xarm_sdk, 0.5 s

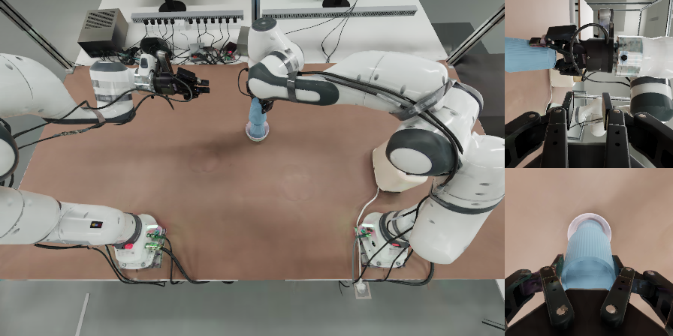R 495 -3 227, 0 2 -100, -77 -64 -2, 63. L 476 192 369, 1 -99 -12, 1 -12 99, 29. Camera -52 19 932, 35 1 -94, 0 -100 -1
right.set_servo_cartesian([494.8, -3.0, 227.2, -179.1, 0.8, -50.3])
right.set_gripper_position(634)
left.set_servo_cartesian([475.5, 191.6, 369.2, 97.1, 0.3, 0.4])
left.set_gripper_position(294)

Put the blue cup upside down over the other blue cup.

right.set_servo_cartesian([499.2, -1.2, 213.1, -180.0, -0.3, -50.3])
right.set_gripper_position(230)
left.set_servo_cartesian([475.7, 191.8, 369.2, 97.1, 0.3, 0.3])
left.set_gripper_position(298)
